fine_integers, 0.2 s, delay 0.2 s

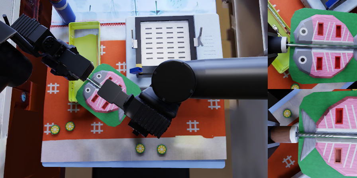R 261 -7 172, -1 -1 -100, 82 -57 -1, 30. L 411 202 172, -14 -20 -97, -83 56 0, 30. Camera 230 11 843, 19 2 -98, 1 -100 -2
26128,-662,17204,-27812,-14608,262,2988,41117,20188,17193,13723,-25768,1655,2983

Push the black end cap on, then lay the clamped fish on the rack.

26422,-457,17384,-27813,-14552,95,0,41213,20395,17172,13846,-25708,1667,5032
